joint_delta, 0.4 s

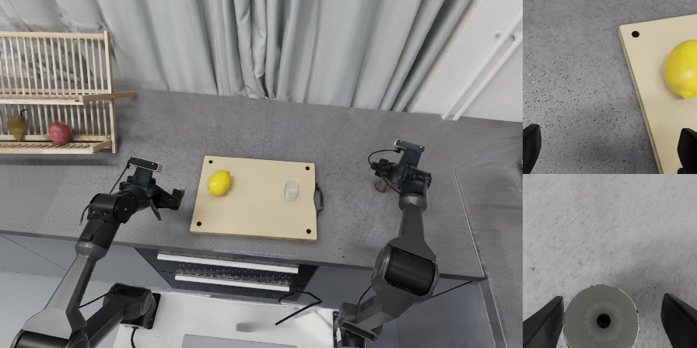R joints -18 93 -72 4 33 -3, 424 -418 91, 61 -18 -77, -29 -96 0, 72. L joints -5 56 -50 -8 47 11, 270 248 136, 65 -14 -75, -22 -98 0, 97. Camera -126 -37 883, 53 3 -85, 9 -100 2

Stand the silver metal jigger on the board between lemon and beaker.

R505494506502501498481 L500500500500500500502
